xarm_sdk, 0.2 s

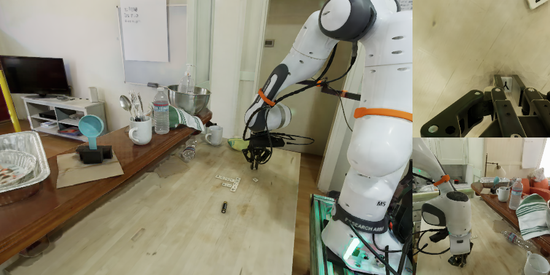R 344 -281 13, 0 0 -100, 88 48 0, 18. Camera 224 637 525, 34 -86 -39, -92 -39 4
arm.set_servo_cartesian([344.3, -281.0, 13.2, 179.9, -0.2, 118.8])
arm.set_gripper_position(169)

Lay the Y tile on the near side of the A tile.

arm.set_servo_cartesian([343.6, -280.1, 21.7, 180.2, -0.5, 118.8])
arm.set_gripper_position(4)
